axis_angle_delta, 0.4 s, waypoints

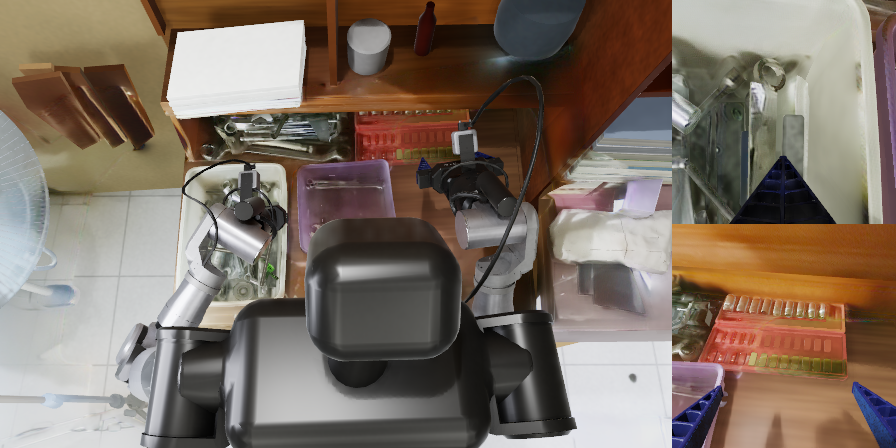R 438 -223 194, 80 11 -60, 13 -99 0, 103. L 382 174 32, 48 -11 -87, 1 -99 13, 0. Camera -40 15 1210, 32 0 -95, -4 -100 -1

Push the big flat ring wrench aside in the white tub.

left position: 0.0 1.0 -0.4; rotation: 0.88 0.13 0.46 4.4
